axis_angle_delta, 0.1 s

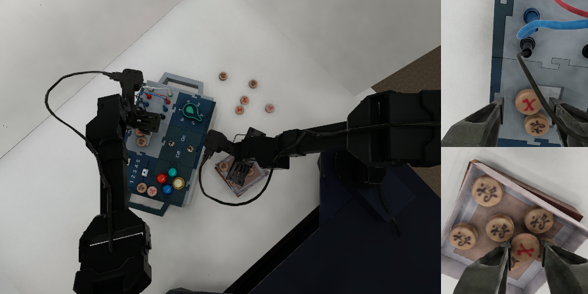R 194 -100 54, 0 -1 -100, 40 -92 1, 24. L 451 64 106, 1 0 -100, -77 -64 0, 41. Camera 163 16 904, 13 -11 -99, -66 -75 0

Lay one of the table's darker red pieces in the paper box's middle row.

right position: -0.1 0.1 0.0; rotation: -0.93 0.27 0.26 0.1; gripper: 1.8
left position: -0.4 0.2 -0.9; rotation: 0.40 0.89 0.23 1.3; gripper: 4.1
